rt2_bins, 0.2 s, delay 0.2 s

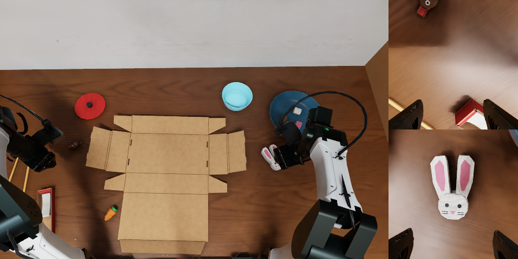R 331 -346 102, 16 5 -99, 32 -95 0, 66. L 333 431 97, -1 -8 -100, -60 -80 7, 51. Camera 78 -32 896, 41 -2 -91, -2 -100 1

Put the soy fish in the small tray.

0 128 128 128 128 128 128 69 153 123 131 120 114 90 111
